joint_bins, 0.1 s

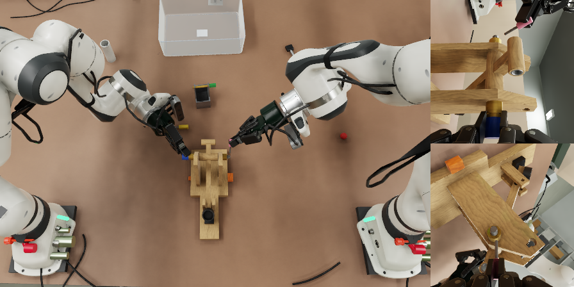R joints 89 1 -43 -148 96 124 77, 209 -57 202, -36 81 -46, -80 -1 59, 9. L joints -32 38 -2 -123 -73 84 72, 190 86 156, -79 -61 5, 4 3 100, 20. Camera -239 -15 1154, 42 1 -91, 0 -100 -1

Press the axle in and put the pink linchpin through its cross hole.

128 128 128 128 128 128 128 0 126 122 128 124 128 135 132 0
